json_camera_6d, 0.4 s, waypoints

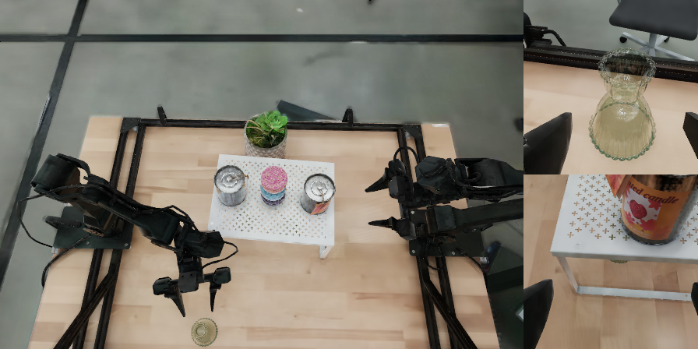R 262 75 855, -74 28 61, 3 -90 44, 79. L -159 333 894, 15 99 9, -99 15 -7, 65. Camera 1041, 0 -43 -90
{"right": {"position": [0.262, 0.075, 0.855], "rotation": [-0.670, -0.350, -0.655, 0.033, -0.895, 0.444], "gripper": 0.079}, "left": {"position": [-0.159, 0.333, 0.894], "rotation": [0.078, 0.077, -0.994, -0.986, 0.153, -0.066], "gripper": 0.065}}

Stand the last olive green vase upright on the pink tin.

{"right": {"position": [0.262, 0.075, 0.855], "rotation": [-0.669, -0.351, -0.655, 0.034, -0.895, 0.445], "gripper": 0.080}, "left": {"position": [-0.151, 0.388, 0.897], "rotation": [0.078, 0.068, -0.995, -0.986, 0.152, -0.067], "gripper": 0.064}}
